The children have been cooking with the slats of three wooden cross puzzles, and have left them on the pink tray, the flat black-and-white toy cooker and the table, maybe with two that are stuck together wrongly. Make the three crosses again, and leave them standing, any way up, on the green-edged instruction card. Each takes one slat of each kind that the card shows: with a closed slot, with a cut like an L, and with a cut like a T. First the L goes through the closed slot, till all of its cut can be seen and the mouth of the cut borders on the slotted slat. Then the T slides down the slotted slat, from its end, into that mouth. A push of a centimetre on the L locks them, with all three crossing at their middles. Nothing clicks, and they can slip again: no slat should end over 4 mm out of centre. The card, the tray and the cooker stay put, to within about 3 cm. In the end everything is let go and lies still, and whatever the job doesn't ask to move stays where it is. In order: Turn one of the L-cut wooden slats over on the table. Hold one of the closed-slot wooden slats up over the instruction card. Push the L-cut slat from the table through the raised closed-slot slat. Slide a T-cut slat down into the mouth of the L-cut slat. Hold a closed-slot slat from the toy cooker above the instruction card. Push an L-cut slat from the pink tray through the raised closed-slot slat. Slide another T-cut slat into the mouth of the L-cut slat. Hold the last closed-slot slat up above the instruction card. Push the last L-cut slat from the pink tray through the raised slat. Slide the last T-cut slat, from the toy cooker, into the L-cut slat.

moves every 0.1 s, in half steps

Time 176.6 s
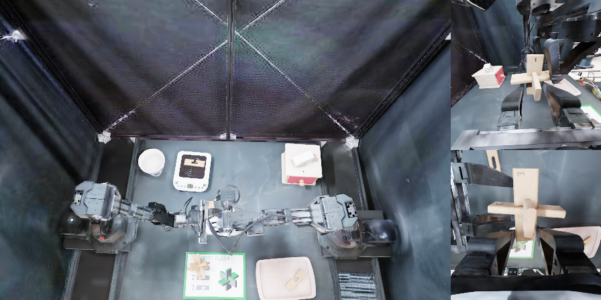C565 R502763292507599508400508496027 L503767301600498496497503400041

R503498507 L436508502
R503498503 L432506501
R506498493 L447508508485496511506
R507498489 L460510511472494522506
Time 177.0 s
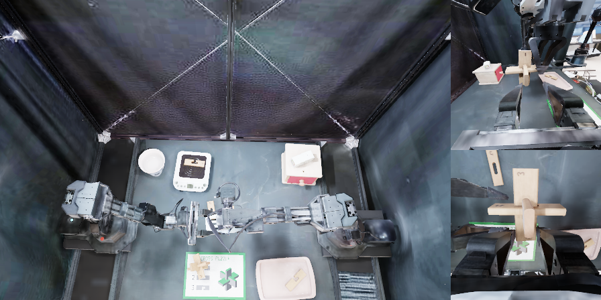C565 R501763294507599509400507497027 L493768299600500495495498400047

R505498487 L467516517464492531500
R505498489 L468522521464490533500
R505506479496482499490 L471526526466488533500
R503512468496466499490 L472530531466484533500
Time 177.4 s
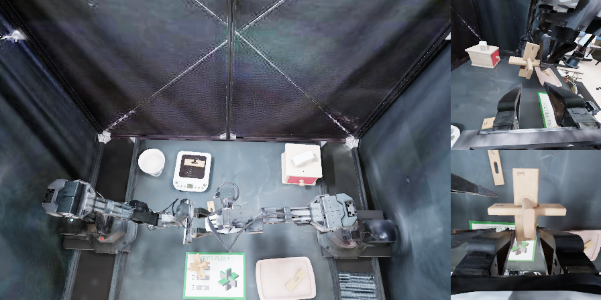C565 R501764294506599509401507492027 L489770300599517496500476403049

R504514458494456501490 L477534536467482535500
R505512450494454501490 L481536539468480534500
R505506444493452503490 L484534541468476534500
R505502444495452505490 L489530539470476532500
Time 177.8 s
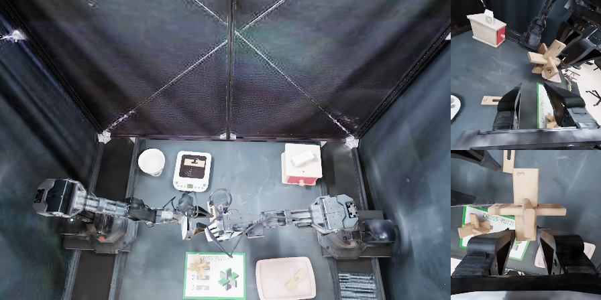C565 R500766290503600507406505467027 L485776303593536500516459410049

R506498446495452505490 L493528539470474532500
R504496446495452505490 L494528542470474530500
R505494444494452507490 L494528542470472530500
R505492444494454509490 L496528542474472531500
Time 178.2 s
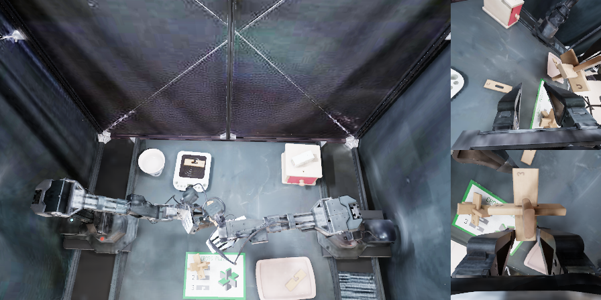C565 R499767285497600505418501443027 L484781307585553503535448422049

R507490444496454509490 L497530540474472531500
R504490446496452509490 L497534540474470531500
R505490444495452511490 L497536540474468533500
R505490444495454511490 L499536539476468533500
